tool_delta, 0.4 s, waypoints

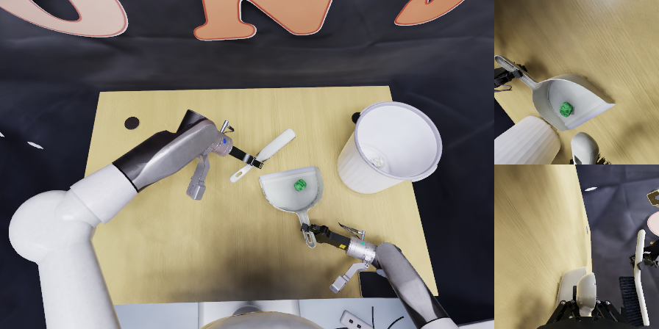R 185 913 121, -91 13 39, -4 -97 23, 12. L 19 795 301, 58 82 -2, -67 49 55, 19. Camera 982, 0 94 35, 100 0 0

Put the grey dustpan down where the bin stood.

R500500500500500500488 L557602427499493490482
